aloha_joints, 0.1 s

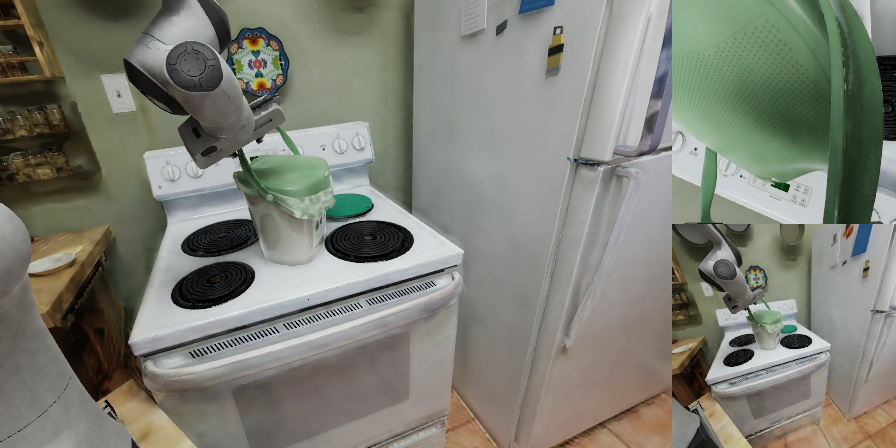R joints 14 -11 5 -146 115 158 71, 486 159 303, 63 56 -54, -78 51 -36, 49. Camera 33 -436 438, 70 57 -43, 59 -80 -9
[0.237, -0.195, 0.087, -2.544, 2.000, 2.756, 1.232, 0.63]

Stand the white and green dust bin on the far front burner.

[0.252, -0.168, 0.079, -2.457, 1.633, 2.866, 1.731, 0.65]
